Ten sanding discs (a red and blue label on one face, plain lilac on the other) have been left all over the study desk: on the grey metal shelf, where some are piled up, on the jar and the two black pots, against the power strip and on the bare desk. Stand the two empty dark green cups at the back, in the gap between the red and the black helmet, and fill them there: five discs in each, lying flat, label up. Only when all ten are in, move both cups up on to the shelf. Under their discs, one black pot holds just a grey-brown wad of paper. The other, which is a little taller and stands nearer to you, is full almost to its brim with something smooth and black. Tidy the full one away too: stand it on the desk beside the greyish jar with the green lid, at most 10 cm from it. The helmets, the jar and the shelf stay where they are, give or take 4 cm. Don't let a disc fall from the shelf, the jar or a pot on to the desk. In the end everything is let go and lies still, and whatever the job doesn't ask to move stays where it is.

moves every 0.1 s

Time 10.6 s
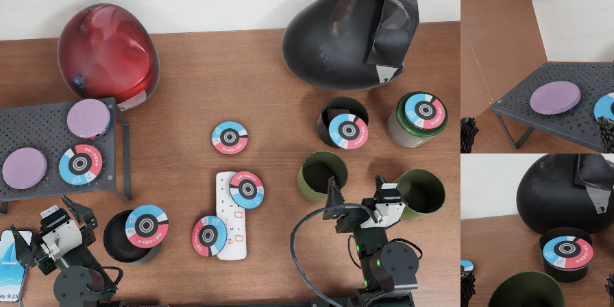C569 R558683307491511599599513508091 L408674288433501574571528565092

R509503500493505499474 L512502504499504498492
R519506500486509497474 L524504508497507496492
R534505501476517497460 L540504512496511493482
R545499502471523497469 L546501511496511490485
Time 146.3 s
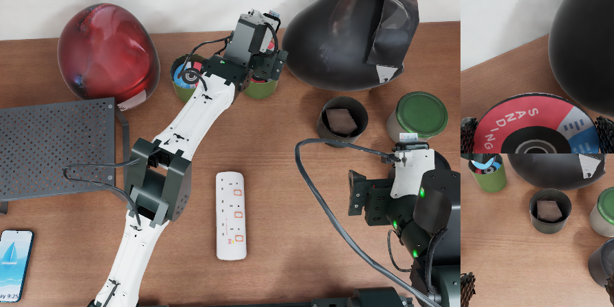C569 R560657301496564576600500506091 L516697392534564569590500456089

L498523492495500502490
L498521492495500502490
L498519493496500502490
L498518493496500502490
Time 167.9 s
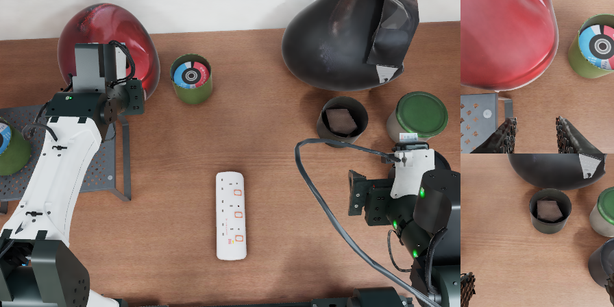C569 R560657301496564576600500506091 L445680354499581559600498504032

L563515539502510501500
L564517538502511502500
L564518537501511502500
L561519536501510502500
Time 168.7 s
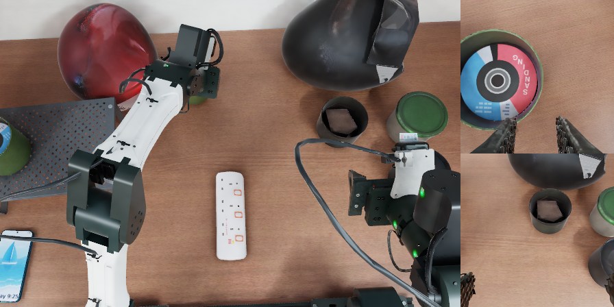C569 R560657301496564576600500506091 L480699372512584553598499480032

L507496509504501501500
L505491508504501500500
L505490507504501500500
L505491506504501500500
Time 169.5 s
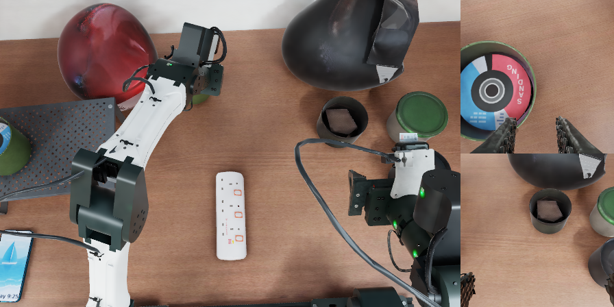C569 R560657301496564576600500506091 L482697374513582555598498479032

hold
L498501500
L498501500
hold
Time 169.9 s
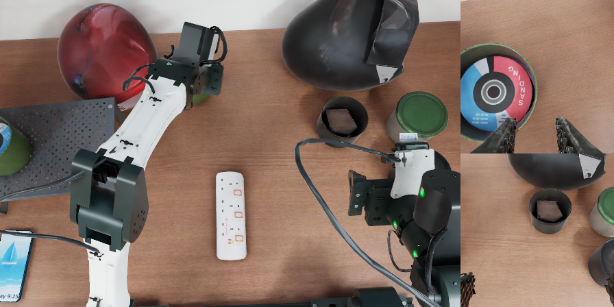C569 R560657301496564576600500506091 L482697375512582556598499479032

hold
L499509507
L499516515
L499523519
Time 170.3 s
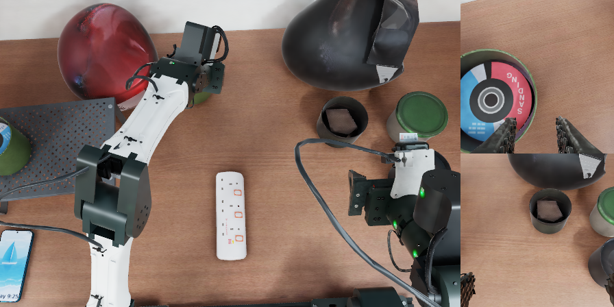C569 R560657301496564576600500506091 L483700377512582556598500479032

L499523517
L500517514
L499511513
L498505510
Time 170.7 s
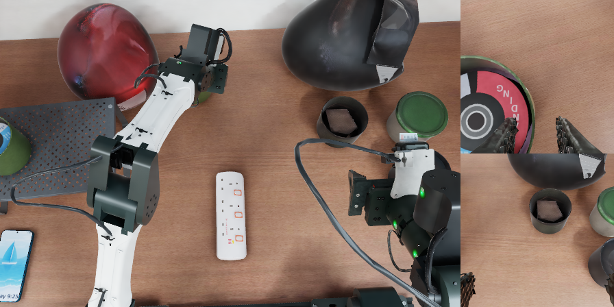C569 R560657301496564576600500506091 L484707381512583555598500478032

L498505508
L497505506
L497506506
L496507505
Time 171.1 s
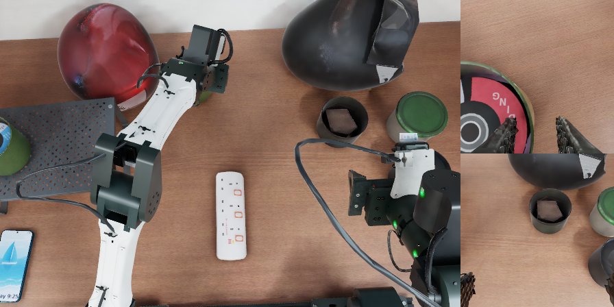C569 R560657301496564576600500506091 L484709383512582555598500478032

L496507505
L496508505
L496505504
L496502503
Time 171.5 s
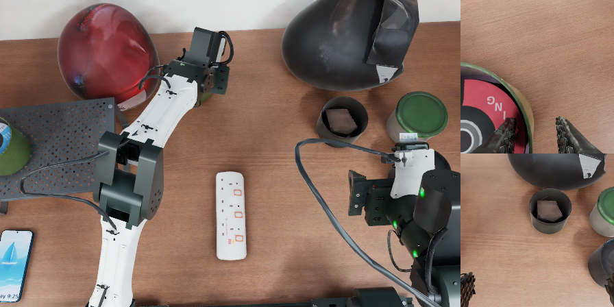C569 R560657301496564576600500506091 L485712384512583555598501478032

L496499503
L496498503
L495499503
L495499502
L496499502
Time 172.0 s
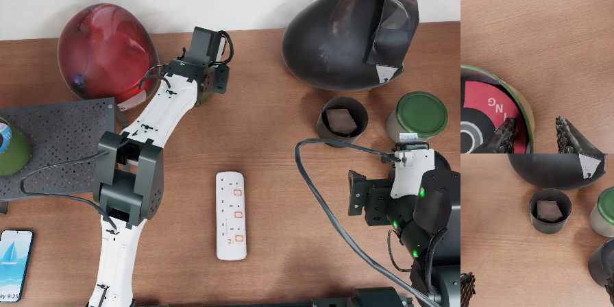C569 R560657301496564576600500506091 L484712384512582556598500478032

L496500502
L497500501
hold
hold
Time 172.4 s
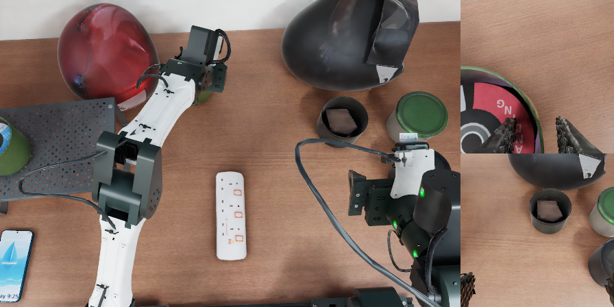C569 R560657301496564576600500506091 L483712385512582556598500479032

hold
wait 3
L501501499500499500469
L501501499500499500469
L500501499500499500491
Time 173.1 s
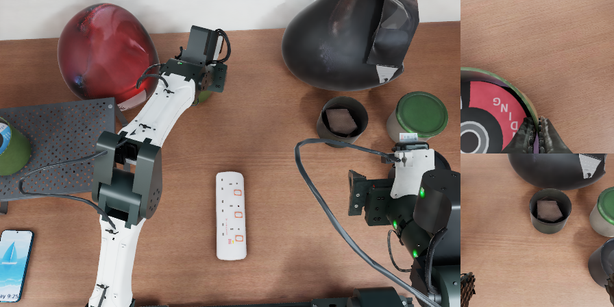C569 R560657301496564576600500506091 L483711385512582556598500479007

L500501499500499500494
L500501499500499500494
L500501499500499500494
L503492498
L505483497499500500494
L507475494500499499494
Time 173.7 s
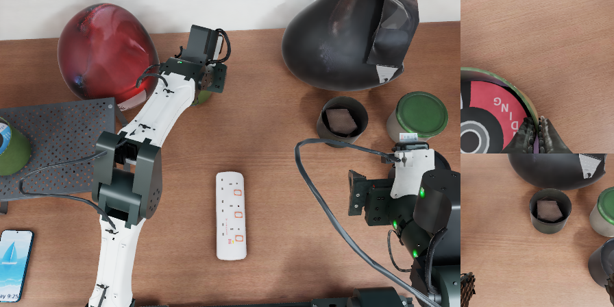C569 R560657301496564576600500506091 L483711384511583554598500479007

L508467495502498499494
L512453485503493499494
L517439474503488499494
L519422464505484498494
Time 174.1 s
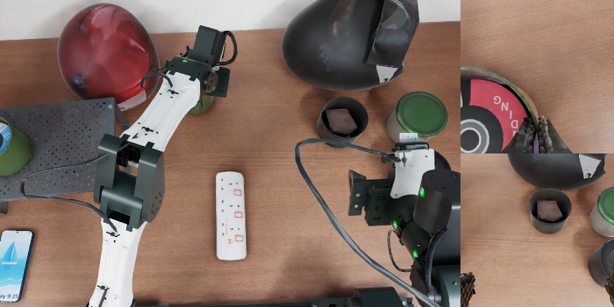C569 R560657301496564576600500506091 L485710376507588547599501485006

L517406462510481498494
L498392465514479498495
L478387468516478499495
L457395471515480500495
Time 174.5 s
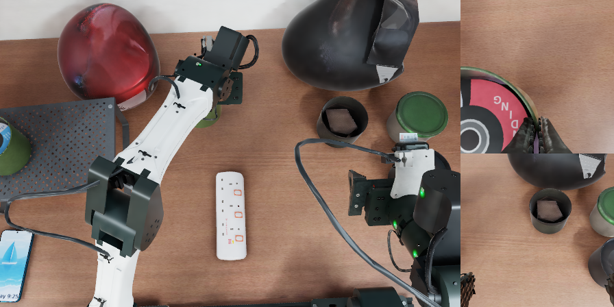C569 R560657301496564576600500506091 L489691361500589547600500500006

L441407474514481501495
L432422475512484502495
L426432474510486502495
L424441473510488503495
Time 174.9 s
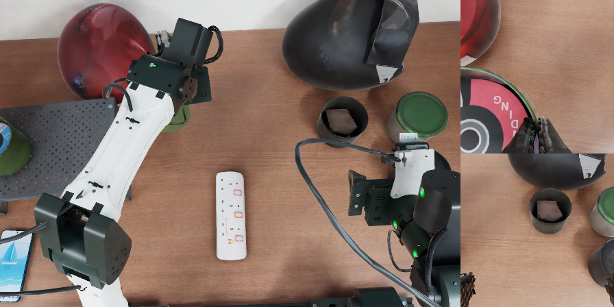C569 R560657301496564576600500506091 L470676353493587549599499516006

L426447471510490503495
L427456469509493504495
L428463469508495504495
L429471470507497504495
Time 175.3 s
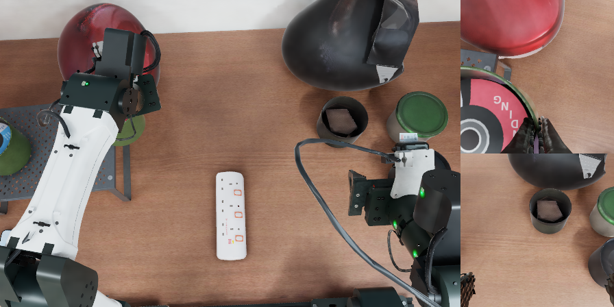C569 R560657301496564576600500506091 L445670344486587548596499528006

L431477471508498503495
L439483473507499504495
L446486474506501504495
L465490482506503504495
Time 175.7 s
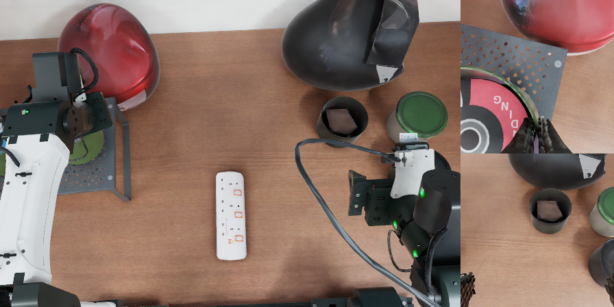C569 R560657301496564576600500506091 L424673335483586547594499535006

L480492489507504504495
L493487494507505504495
L498480496507504503495
L497475498508503504495
